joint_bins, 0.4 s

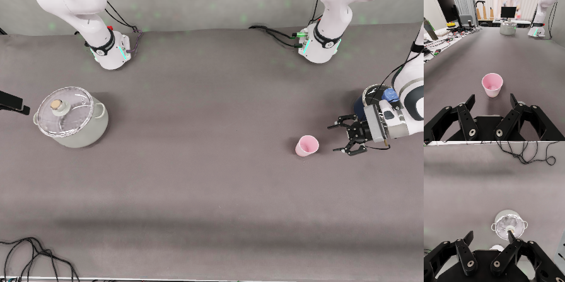R joints -3 4 4 -89 2 84 2, 537 -504 451, -15 4 -99, 0 -100 -5, 89. L joints 3 21 10 -128 -62 115 142, 502 457 117, 2 -78 -63, -100 -7 6, 88. Camera 802 32 935, -35 -4 -94, 0 100 -4

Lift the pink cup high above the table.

128 128 128 128 128 128 128 255 131 138 125 134 127 122 142 254
